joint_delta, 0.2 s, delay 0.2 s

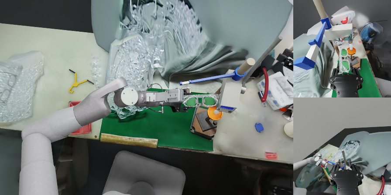R joints 77 54 -50 -61 65 51 62, 577 -258 458, 44 85 -28, 75 -52 -40, 35. L joints -44 38 56 -102 -36 29 -26, 459 -56 194, 34 -84 -43, -94 -30 -16, 44. Camera 195 28 1003, 27 8 -96, 30 -96 0

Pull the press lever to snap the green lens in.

R511504477502518492496501 L520549483468487483489456
